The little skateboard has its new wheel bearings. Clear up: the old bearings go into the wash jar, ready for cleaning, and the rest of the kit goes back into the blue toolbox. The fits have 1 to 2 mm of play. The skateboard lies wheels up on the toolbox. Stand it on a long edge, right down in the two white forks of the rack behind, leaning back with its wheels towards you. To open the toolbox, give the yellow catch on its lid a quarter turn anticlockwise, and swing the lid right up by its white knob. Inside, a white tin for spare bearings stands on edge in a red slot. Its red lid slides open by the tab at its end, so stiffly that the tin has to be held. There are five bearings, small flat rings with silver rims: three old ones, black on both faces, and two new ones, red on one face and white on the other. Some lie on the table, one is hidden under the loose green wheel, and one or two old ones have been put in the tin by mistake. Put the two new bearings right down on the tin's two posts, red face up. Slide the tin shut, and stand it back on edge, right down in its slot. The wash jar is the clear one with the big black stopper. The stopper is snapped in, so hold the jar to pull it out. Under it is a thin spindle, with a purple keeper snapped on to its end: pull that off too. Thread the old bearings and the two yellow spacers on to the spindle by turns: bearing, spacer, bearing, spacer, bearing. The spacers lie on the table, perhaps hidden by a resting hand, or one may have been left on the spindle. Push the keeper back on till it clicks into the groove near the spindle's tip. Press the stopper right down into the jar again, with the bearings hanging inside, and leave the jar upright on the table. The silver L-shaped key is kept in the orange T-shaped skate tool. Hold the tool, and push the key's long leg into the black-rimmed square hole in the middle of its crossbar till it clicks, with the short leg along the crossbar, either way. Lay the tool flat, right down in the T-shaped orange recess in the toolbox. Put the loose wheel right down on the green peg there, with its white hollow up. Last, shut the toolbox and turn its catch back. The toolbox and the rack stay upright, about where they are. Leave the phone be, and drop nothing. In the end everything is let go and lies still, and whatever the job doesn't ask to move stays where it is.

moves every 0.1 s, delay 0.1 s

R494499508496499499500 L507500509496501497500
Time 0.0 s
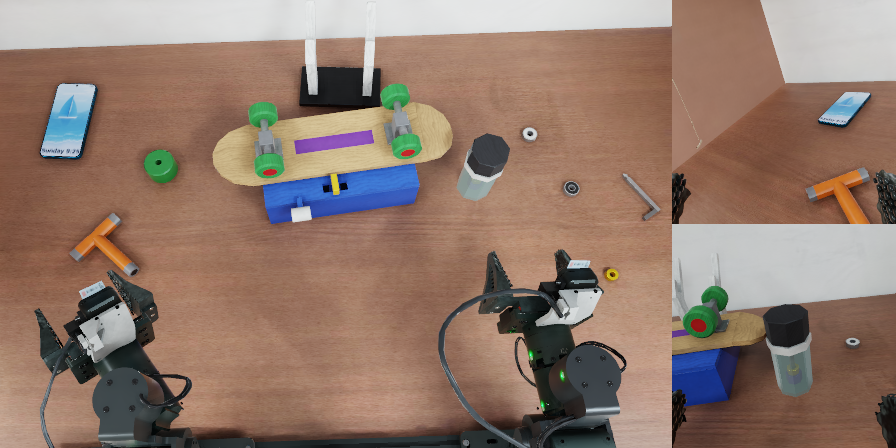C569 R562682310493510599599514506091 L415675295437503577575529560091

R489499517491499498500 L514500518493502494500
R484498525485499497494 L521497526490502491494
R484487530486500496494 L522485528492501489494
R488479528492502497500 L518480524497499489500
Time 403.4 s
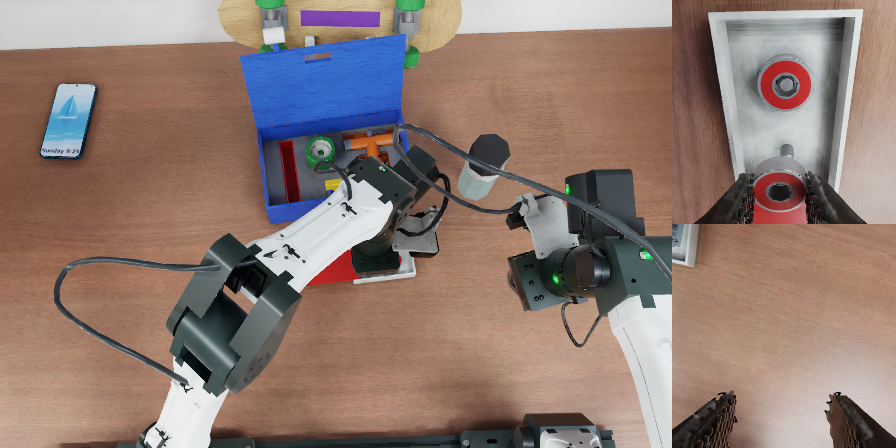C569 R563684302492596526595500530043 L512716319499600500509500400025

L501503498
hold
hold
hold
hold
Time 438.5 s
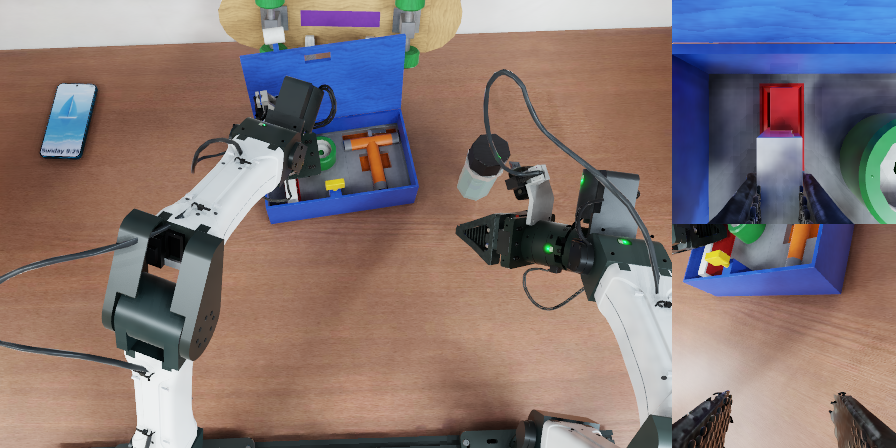C569 R546690322435562544576557531047 L478711362494590543599500514018

L501502498
L501502498
L501502498
L500502499
L499502499
L499502499
L499502499
L499502499
L499501499
L499502499
L499502499
hold
L499502499
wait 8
L499501500500500501516
L499501500500500501516
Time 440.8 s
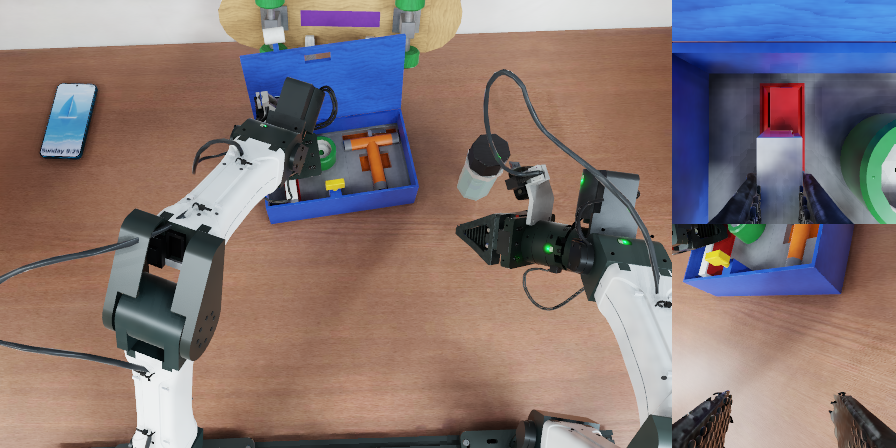C569 R546690322435562544576557531047 L478711362493590543599500514019

L499501500500500501514
L503494503
L505489504503501498500
L505489504503501498500
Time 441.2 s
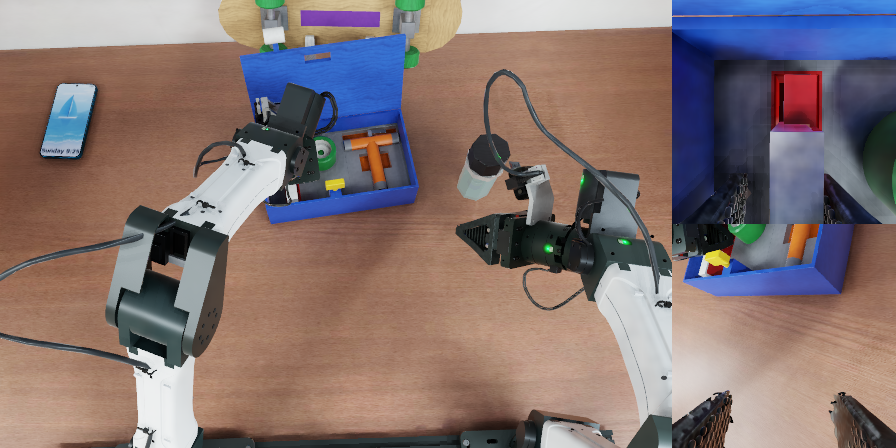C569 R546690322435562544576557531047 L477714361490591541599504515033

R504493495499500495500 L507483510505501497500
R508486490498499490500 L509476515507501496500
R515481490501498482500 L508464513506501496500
R520477493505497475500 L507452511505501497500
R520483493505496475500 L506443511506501497500
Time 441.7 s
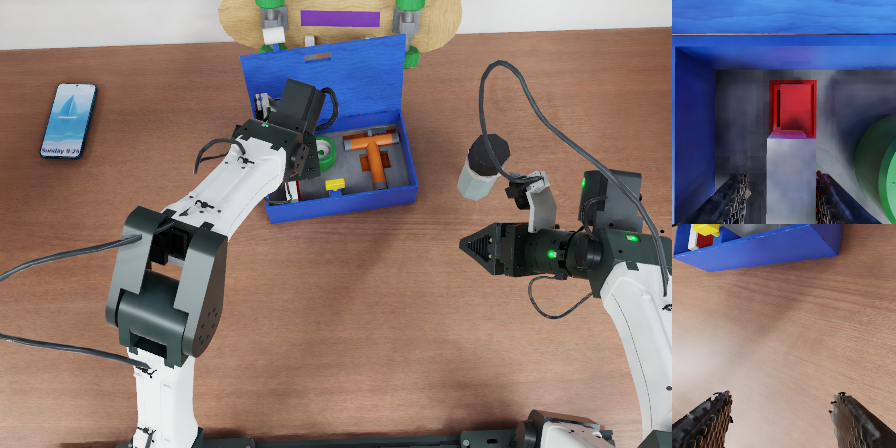C569 R549689315442573535581553524047 L477711361490591540599504515033

R520489495505497476500 L506435514510501497500
R517492495504496478500 L506430515512501497500
R513492497504496482500 L505440513511501498500
R513491497504496483500 L504442515512501499507
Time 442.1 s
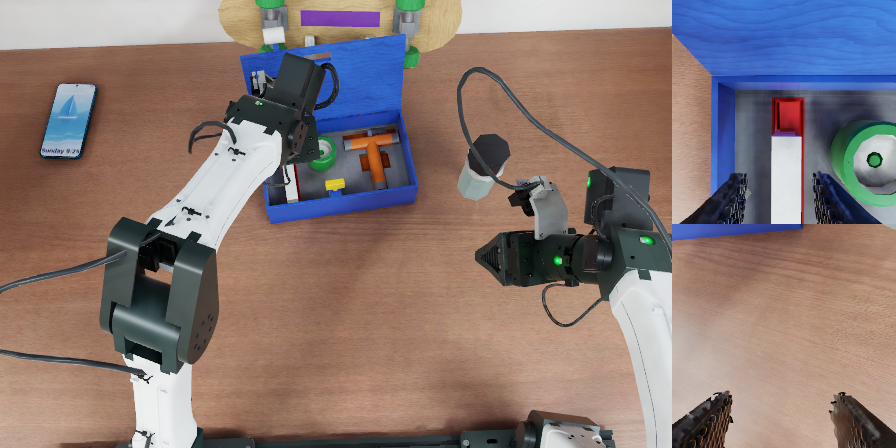C569 R554688311456584532590537524047 L478697364491589544599502515033

R513490495503496482500 L503442516513501500507
R514489493503496481500 L503438517515501500500
R512489497504497484500 L502443514514501500500
R513488497504497483500 L502441514514501501500
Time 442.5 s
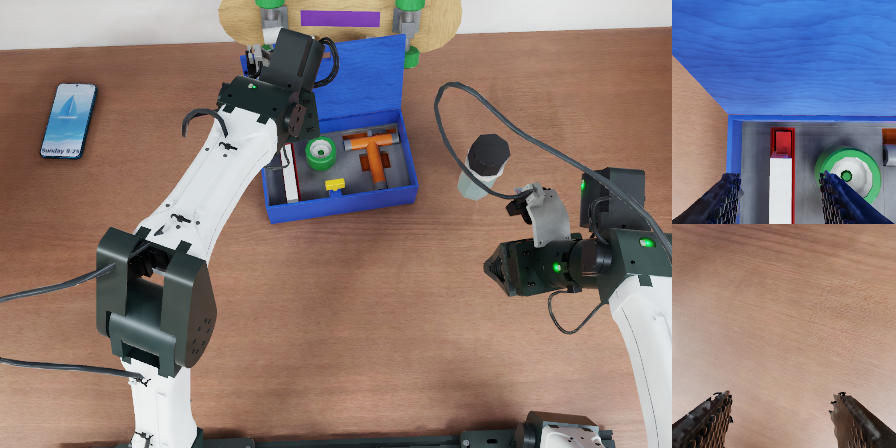C569 R557688307468590528593525526047 L478686368491585552599501516040

R514487494502497482500 L502440515515502501500
R515485493502496480500 L503435517516502502500
R513486498504497484500 L502449511513502501500
R512487500504497486500 L502447512513501501508
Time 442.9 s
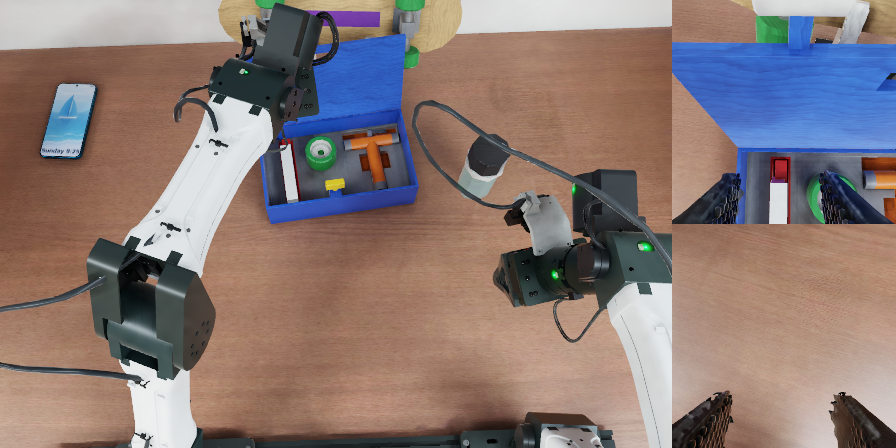C569 R560687303481595524595513527047 L478673373490578561599501516040

R511488499504498488500 L502449512513501502508
R510487499504497488500 L503445514514501502500
R508487501504497490500 L502459510510501502500
R505488503505498493500 L502469509508501502500
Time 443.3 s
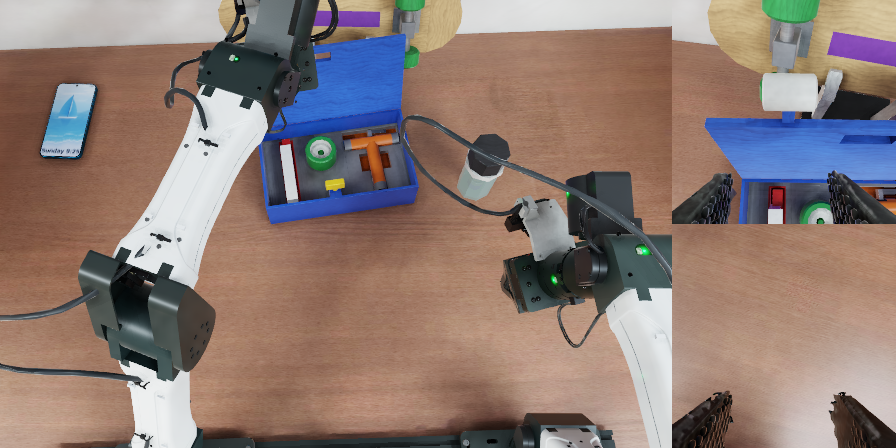C569 R562687301488597522596505528047 L478659376489570570599499516047

R503489505505498495500 L503476510508502502500
R502490505505498496500 L503480511507502502500
R501490505505498497500 L503485508505501502500
R501490505505498497500 L503493506504501502500
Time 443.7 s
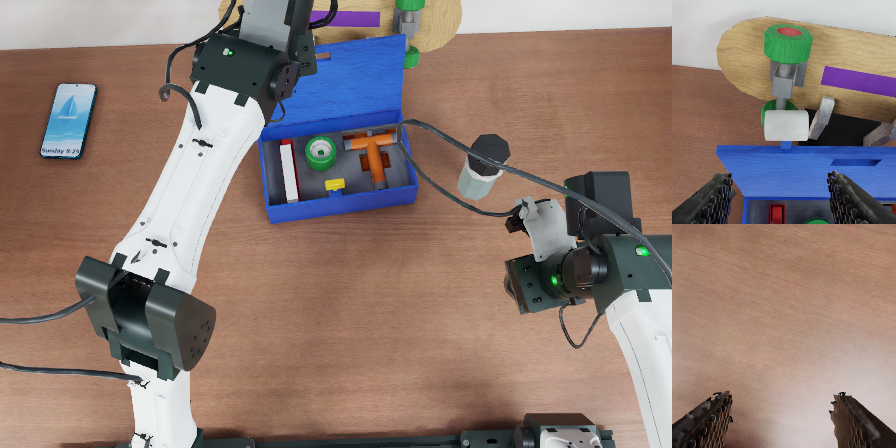C569 R563686301490597523596503528047 L477654378489566574599500515047

R501491504504498498500 L503500505503501501500
R501494503502499498500 L503505503
R500498501 L502511499
L502508499
